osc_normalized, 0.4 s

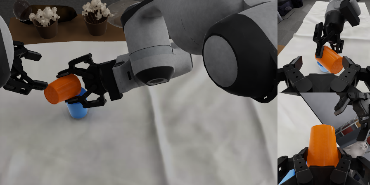R 549 193 129, 4 95 -32, 61 23 75, 59. L 548 245 199, 21 -77 -60, -97 -22 -6, 85. Camera -119 57 946, 61 -5 -79, -8 -100 0

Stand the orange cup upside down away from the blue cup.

[0.057, -0.039, -0.006, 0.250, 0.374, -0.095, 0.56, 0.000, 0.000, 0.000, 0.000, 0.000, 0.000, -1.00]
